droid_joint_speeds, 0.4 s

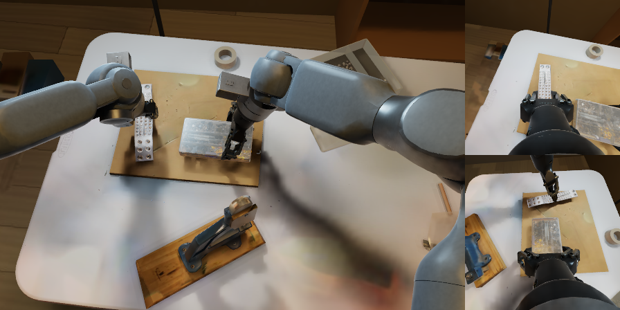R joints -144 -78 80 64 70 -23 -39, 575 25 39, 3 34 -94, 100 -6 0, 98. L joints 147 52 -92 -79 -147 23 -48, 629 233 40, 35 6 -94, 16 -99 0, 44. Camera 121 -19 925, 43 2 -90, 5 -100 0

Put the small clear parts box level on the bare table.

[0.01, 0.03, -0.01, 0.04, -0.01, 0.01, 0.01, 0.45, -0.01, -0.04, 0.00, -0.05, 0.01, -0.01, 0.00, 1.00]
